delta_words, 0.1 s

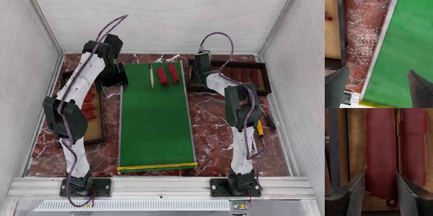R 201 909 724, 7 67 74, 100 -1 -9, 40. L -194 769 541, -8 97 22, 95 0 31, 74. Camera 952, 1 86 51, 100 -1 0

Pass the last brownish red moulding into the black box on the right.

R left 2 down 14 away 4 tipaway 0 close 24 L left 1 down 1 near 1 tipaway 0 open 1
